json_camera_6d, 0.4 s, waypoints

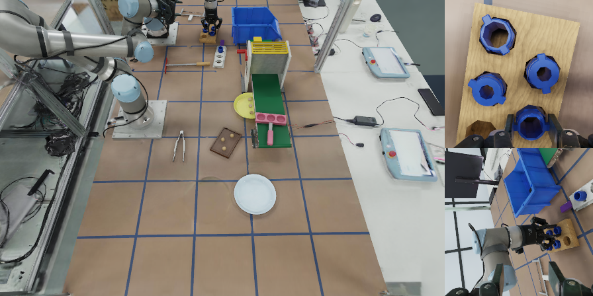R -209 -676 1119, 51 -43 74, -24 76 60, 50. L -68 -775 1549, 0 50 87, 100 -6 3, 39. Camera 998, -1 -50 -87
{"right": {"position": [-0.209, -0.676, 1.119], "rotation": [0.823, 0.489, -0.289, -0.241, 0.761, 0.602], "gripper": 0.050}, "left": {"position": [-0.068, -0.775, 1.549], "rotation": [-0.062, -0.864, 0.499, 0.998, -0.056, 0.028], "gripper": 0.039}}

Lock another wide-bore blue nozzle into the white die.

{"right": {"position": [-0.209, -0.676, 1.119], "rotation": [0.824, 0.487, -0.291, -0.239, 0.763, 0.601], "gripper": 0.050}, "left": {"position": [-0.067, -0.785, 1.531], "rotation": [-0.046, -0.865, 0.499, 0.999, -0.039, 0.025], "gripper": 0.000}}
